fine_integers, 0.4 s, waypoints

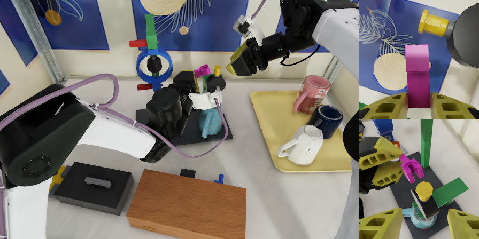R 459 -119 275, 27 77 -58, 94 -33 0, 41. L 453 -13 235, 96 -26 14, 7 -28 -96, 20. Camera -81 -9 606, 70 4 -71, 5 -100 -1
45920,-11925,27493,-19573,-13851,-10176,4130,45332,-1331,23481,-11784,11853,-16736,1965

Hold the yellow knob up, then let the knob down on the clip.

47032,-10325,26446,-19594,-13921,-10116,4222,45332,-1331,23480,-11839,11900,-16630,696
